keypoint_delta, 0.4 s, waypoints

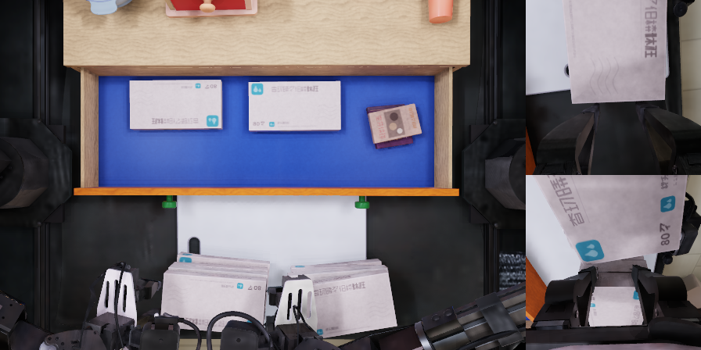R 8 644 -218, -34 94 3, -7 1 -100, 35. L -184 640 -207, 34 94 -1, -8 1 -100, 35. Camera 755, -1 100 -1, 100 1 0

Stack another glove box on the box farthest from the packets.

R489497512494498497492497506 L510499503507497505505498496
